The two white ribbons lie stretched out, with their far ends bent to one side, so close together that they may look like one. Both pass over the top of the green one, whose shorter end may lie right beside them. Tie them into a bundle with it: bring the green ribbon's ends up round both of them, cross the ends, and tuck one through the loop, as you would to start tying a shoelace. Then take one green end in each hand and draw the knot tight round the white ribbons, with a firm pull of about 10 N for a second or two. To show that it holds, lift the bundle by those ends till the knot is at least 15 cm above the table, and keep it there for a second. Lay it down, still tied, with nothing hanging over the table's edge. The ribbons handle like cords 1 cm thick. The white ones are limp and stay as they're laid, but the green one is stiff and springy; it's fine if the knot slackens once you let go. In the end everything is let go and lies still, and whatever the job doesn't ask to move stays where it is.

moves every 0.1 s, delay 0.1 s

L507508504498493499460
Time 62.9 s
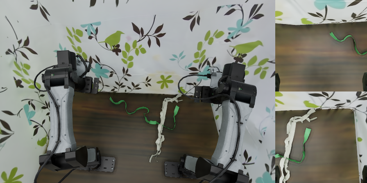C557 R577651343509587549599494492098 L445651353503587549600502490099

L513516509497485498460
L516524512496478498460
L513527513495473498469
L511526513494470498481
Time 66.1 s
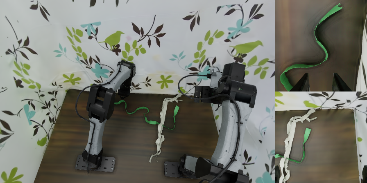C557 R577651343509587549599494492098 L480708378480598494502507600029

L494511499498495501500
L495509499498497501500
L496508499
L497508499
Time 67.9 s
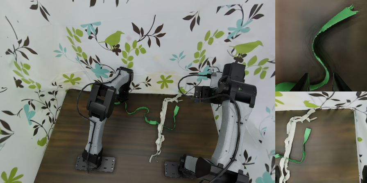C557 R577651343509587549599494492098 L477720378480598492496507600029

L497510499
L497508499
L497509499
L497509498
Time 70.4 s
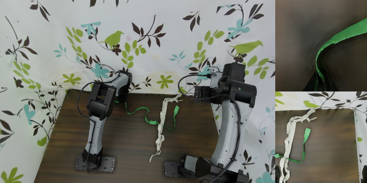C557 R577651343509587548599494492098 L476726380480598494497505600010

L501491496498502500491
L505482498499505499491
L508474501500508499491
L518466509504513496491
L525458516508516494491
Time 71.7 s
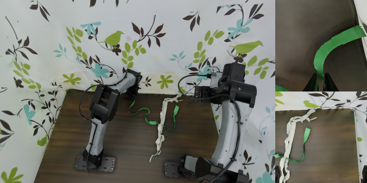C557 R577651343509587548599494492098 L495719380492600506543499590010

L549469506509529491491
L550468507510529491491
L550470507510529491491
L549473503509529492491
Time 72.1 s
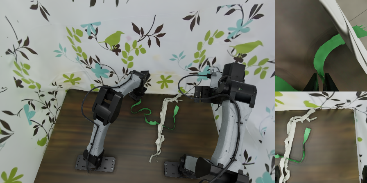C557 R577651343509587548599494492098 L507717379500599510566492575010

L549475501509529492491
L549478499509529493491
L549480496510529493491
L549481495510528494491
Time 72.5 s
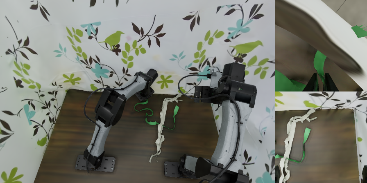C557 R577651343509587548599494492098 L520714376509599514583485553010

L547483492509528495491
L546484490508528495491
L547484491509529495491
L548485490509529495491
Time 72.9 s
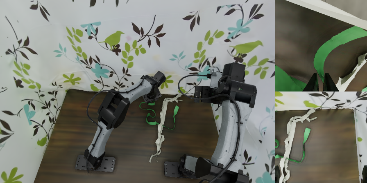C557 R577651343509587548599494492098 L531713371517597517594479527010

L549485488510529494491
L549484486510528494491
L548485483510528494491
L547487480509528494491
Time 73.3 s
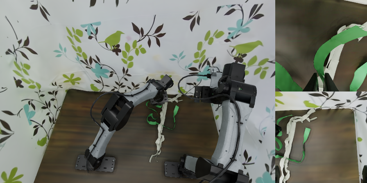C557 R577651343509587548599494492098 L543713366525595519597475499010

L546488478509528494491
L545491476508528495491
L545492474508528496491
L545493474508529495491
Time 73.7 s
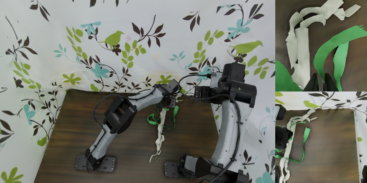C557 R577651343509587548599494492098 L554712358534592519592472471010

L547490475509529494491
L547485477510528493491
L548484477511528492491
L548483476511528491491
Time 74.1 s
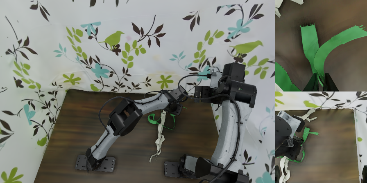C557 R577651343509587548599494492098 L563715350541590515580473446010

L546485475512528491491
L544487474512528491491
L542488473512527491491
L540491472512527492491
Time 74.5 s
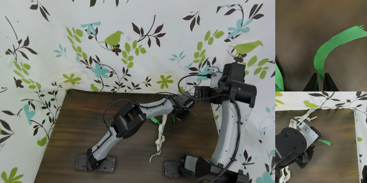C557 R577651343509587548599494492098 L574715342550586513561475425010

L538495471512526493491
L536498471511526493491
L526496478508519494491
L523497481507516495491
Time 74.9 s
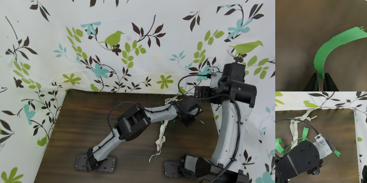C557 R577651343509587548599494492098 L582718335558581510540482410010

L522498483506514495491
L521502482505514496491
L519504482504512497491
L518500485503510497491
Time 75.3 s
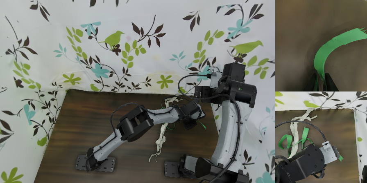C557 R577651343509587548599494492098 L585721333560580508530487405010

L517497487503508496491
L517495488503507496491
L516498488502506497491
L515500487501506497491
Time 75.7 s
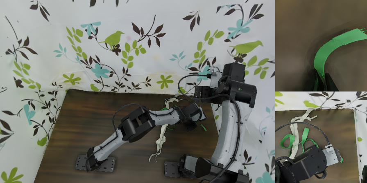C557 R577651343509587548599494492098 L586723332561579507525490404010

L516502487501506497491
L514502487501505498491
L513502487500505499491
L512502487500504499491
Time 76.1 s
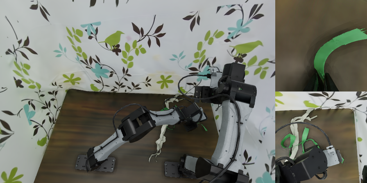C557 R577651343509587548599494492098 L587723332562578508523491403010

L512502487500504499491
L511503487499504499491
L511502487499504499491
L509503488499503499491
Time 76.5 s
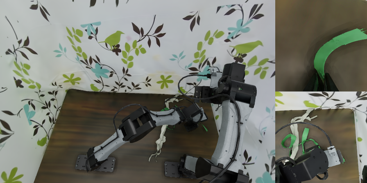C557 R577651343509587548599494492098 L588723331563578507522492403010

L506503489
L503503492
L501503494
L500503495
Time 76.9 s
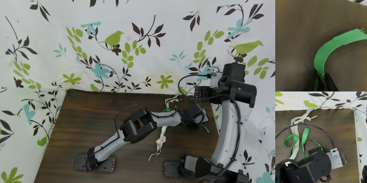C557 R577651343509587548599494492098 L590723330564577507520492402010

L500503496
L500503496
L499502496
L499502496
L499502496
L499502496
L499503497
L499503499
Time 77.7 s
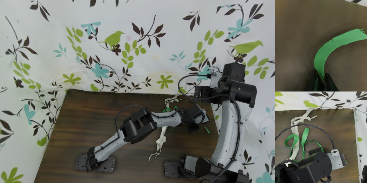C557 R577651343509587548599494492098 L590723329564577506519491402010

L498502500
L498502500
L498502500
L498502501
L498502501
L498502501
L498502501
L498502501
R501500500499498499460 L497501501500500501521
R503501499498496499460 L496500501500500501521
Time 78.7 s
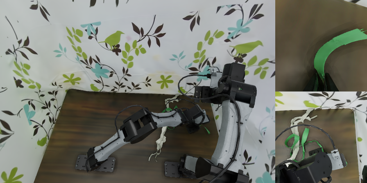C557 R577651343509587548599494492088 L590724328564577505519490402012

R506502499496491497460 L490490502501500501516
R509501500496486495473 L485476508503499500500
R510499502495481493484 L476467511506501501500
R510497501495477492500 L471458516509503501500
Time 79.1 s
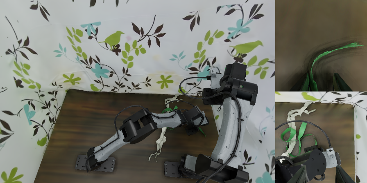C557 R579654341508590543600491499034 L588725325562579501517488402030

R512497502495474492500 L467451524514506501500
R513497502495473492500 L466444532519509501500
R512498502495472492500 L466440541523512500500
R507497503498478494500 L481440540522509496500
